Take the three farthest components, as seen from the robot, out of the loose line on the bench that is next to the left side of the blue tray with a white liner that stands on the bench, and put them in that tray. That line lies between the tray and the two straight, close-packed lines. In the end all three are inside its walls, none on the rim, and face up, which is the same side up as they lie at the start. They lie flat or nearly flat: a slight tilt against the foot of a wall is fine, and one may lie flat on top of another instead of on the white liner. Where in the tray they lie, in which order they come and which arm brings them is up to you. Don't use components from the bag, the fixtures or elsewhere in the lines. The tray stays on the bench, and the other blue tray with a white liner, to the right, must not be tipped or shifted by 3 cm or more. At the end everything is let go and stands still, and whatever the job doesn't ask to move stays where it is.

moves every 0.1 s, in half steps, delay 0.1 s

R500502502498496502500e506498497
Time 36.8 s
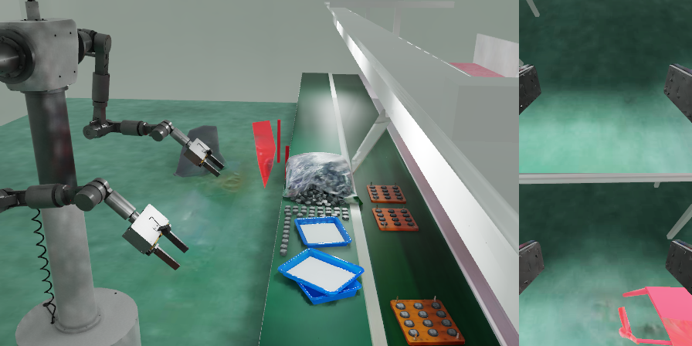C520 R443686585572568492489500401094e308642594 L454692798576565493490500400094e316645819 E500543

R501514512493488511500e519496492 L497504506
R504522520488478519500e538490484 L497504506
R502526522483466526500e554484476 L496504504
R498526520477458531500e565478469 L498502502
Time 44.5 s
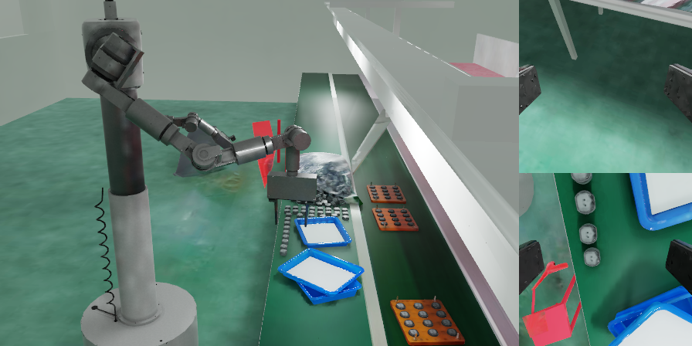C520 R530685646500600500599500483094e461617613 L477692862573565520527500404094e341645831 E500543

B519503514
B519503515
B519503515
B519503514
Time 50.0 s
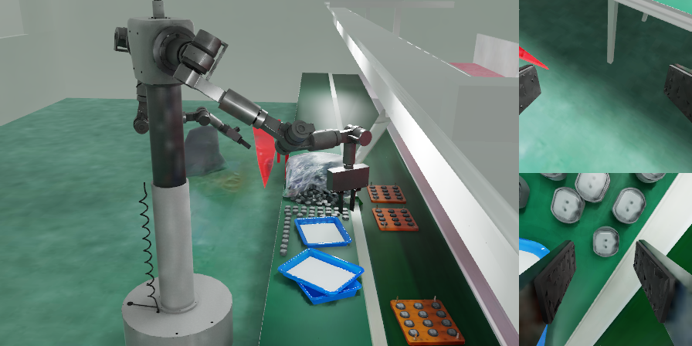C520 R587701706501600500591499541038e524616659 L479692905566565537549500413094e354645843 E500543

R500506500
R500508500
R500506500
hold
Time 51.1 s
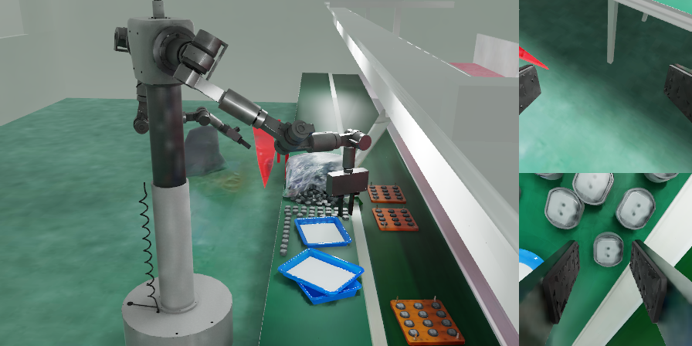C520 R586706706500600500591500541037e524616661 L479692905566565537549500413094e354645843 E500543

R500516500
R500510500
R500504500500500500478
R499500502500500500478
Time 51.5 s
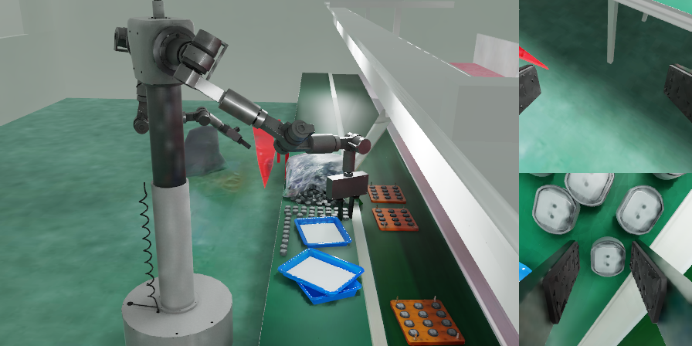C520 R586709706500600500591500541023e524616662 L479692905566565537549500413094e354645843 E500543

R500500500500500500493
R500500500500500500493
R500500500500502500493
R500490500
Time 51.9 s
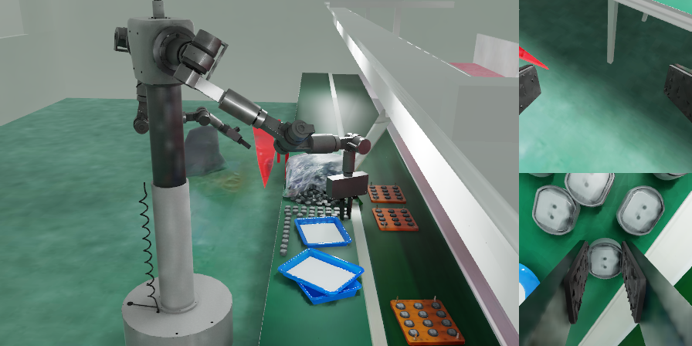C520 R586709706500600500592500540023e524616662 L479692905566565537549500413094e354645843 E500543

R500482500
R498480499
R497480496
R497480494
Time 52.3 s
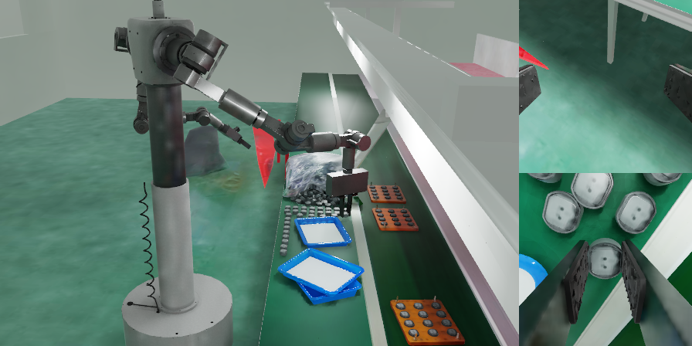C520 R586705707500600500591500541023e524616660 L479692905566565537549500413094e354645843 E500543

R495480493
R491482491
R488486489
R487488486
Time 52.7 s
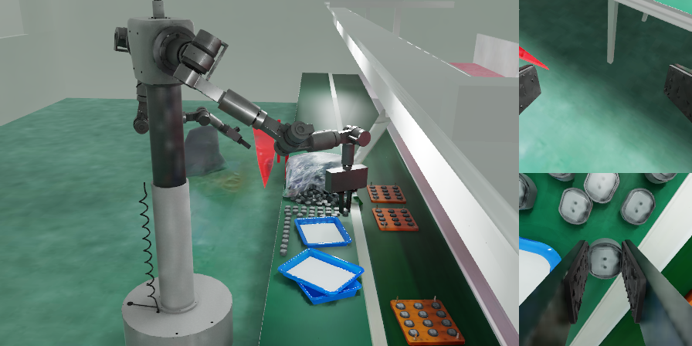C520 R584701705500600499591500541023e523617657 L479692905566565537549500413094e354645843 E500543

R487488486
R493492492
R499498497
hold
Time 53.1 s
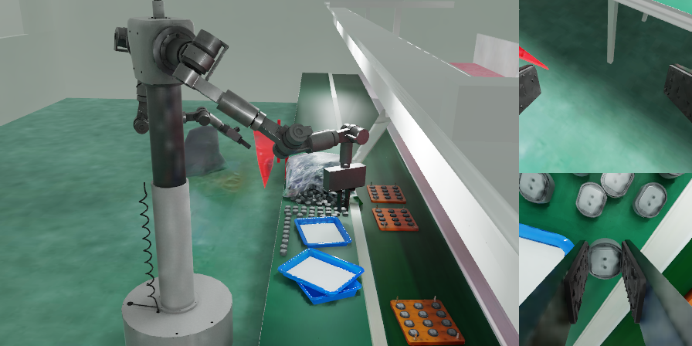C520 R583699703500600499591500541023e522618654 L479692905566565537549500413094e354645843 E500543

hold
R492500493500504500490
R484500487500506500490
R480502482500506500504
R480500482500508500500
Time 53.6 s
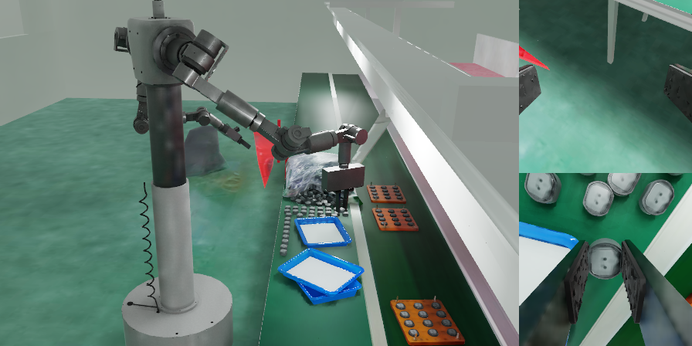C520 R580699701501600500593500537022e521619651 L479692905566565537549500413094e354645843 E500543

R483500481500508500490
R482502483500508500490
R482502483500508500504
R482502483500508500500
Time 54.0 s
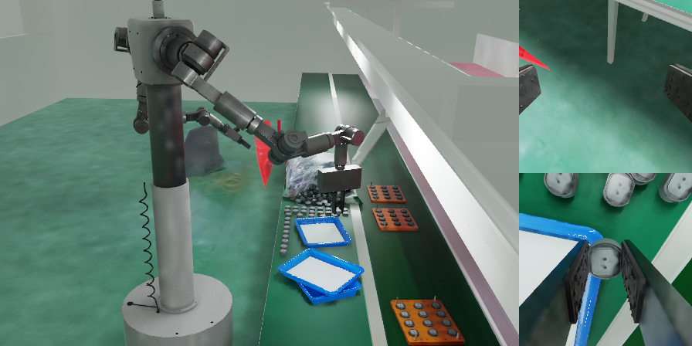C520 R576699698501600500595500532022e518621647 L479692905566565537549500413094e354645843 E500543

R482502483500508500500
R480502482500508500500
R483504481500508500500
R482506483500508500500
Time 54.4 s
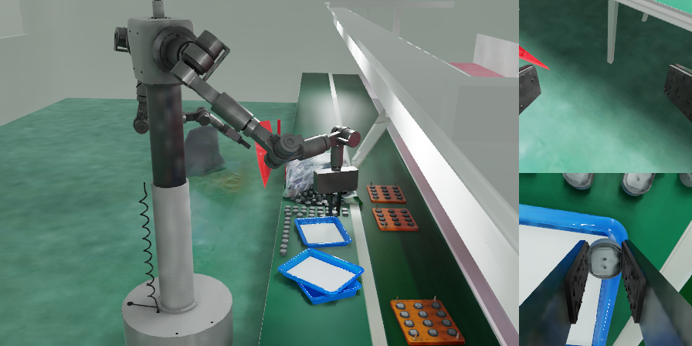C520 R572699694501600500597499526022e514623642 L479692905566565537549500413094e354645843 E500543

R482506483500508500500
R482508483500508500500
R484510484500508500500
R484512484500508500500
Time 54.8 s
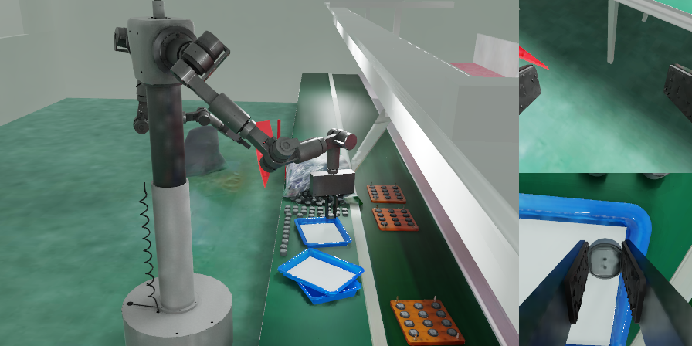C520 R568701691501600500598500520022e511625638 L479692905566565537549500413094e354645843 E500543

R486516488500508500500
R488518489500508500500
R491520491500508500500
R496522495500506500500
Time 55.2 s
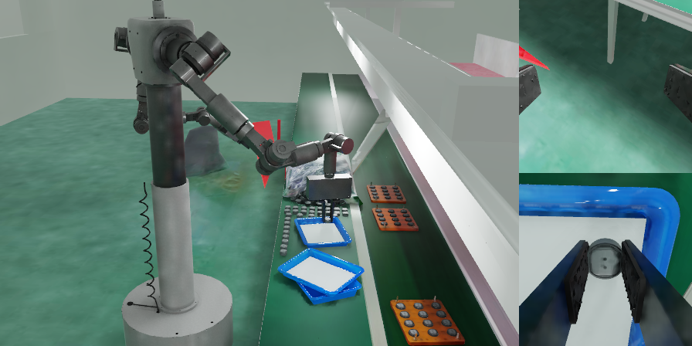C520 R566705688501600500599499514022e508626636 L479692905566565537549500413094e354645843 E500543

R498514499
R500508500
R500508500
R500506500500502500514
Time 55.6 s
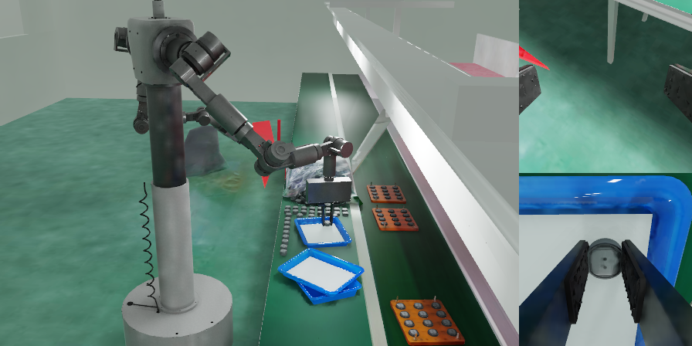C520 R566707688501600500599499512022e507627636 L479692905566565537549500413094e354645843 E500543

R500502500500502500513
hold
hold
hold
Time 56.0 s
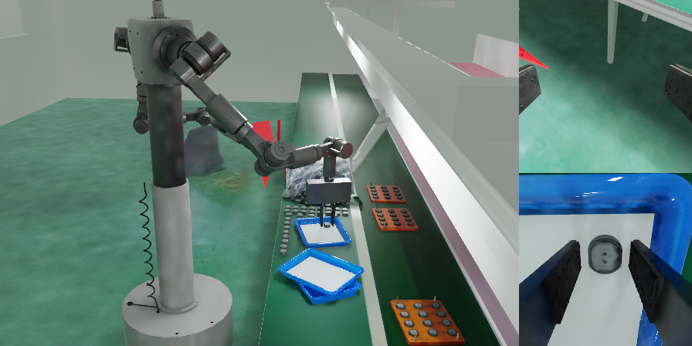C520 R566707688501600500599499512036e507627636 L479692905566565537549500413094e354645843 E500543

hold
R500488500
R500476500
R501474503
R501474503
R502474505
